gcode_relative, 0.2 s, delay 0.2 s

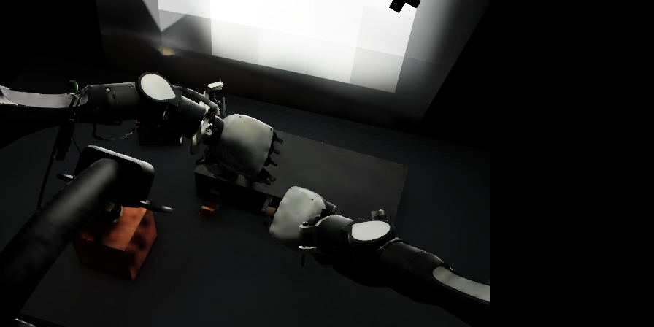R 396 -156 73, -11 -2 -99, 52 85 -8, 8, tips -48 -88 63, -48 -53 67, -30 -74 2, -42 -74 -12, -52 -71 -29. L 493 14 81, 9 3 -100, 12 -99 -2, 8, tips 12 -86 74, 12 -51 75, 18 -73 14, 36 -72 5, 55 -70 -2. Camera -148 -204 938, 60 20 -77, 31 -95 0

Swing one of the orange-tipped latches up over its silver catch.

T1 G91 G1 X-4.7 Y-14.2 Z-7.0 A2.0 B-0.7 C5.4 S5.4
T2 G91 G1 X0.0 Y0.0 Z0.0 A0.0 B0.0 C0.0 S5.7
